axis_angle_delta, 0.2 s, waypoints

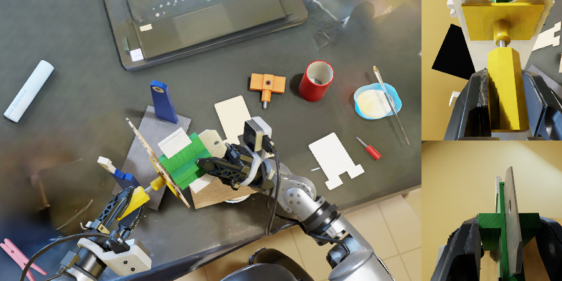R 287 -48 254, 45 63 63, 82 -1 -57, 44. L 276 73 234, 50 -84 -19, -57 -15 -81, 26. Camera 96 35 979, 26 -15 -95, -49 -87 0

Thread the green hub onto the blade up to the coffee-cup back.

right position: -0.1 0.6 0.0; rotation: 0.22 -0.66 0.72 0.3; gripper: 0.0
left position: 0.0 0.0 0.0; gripper: 0.0
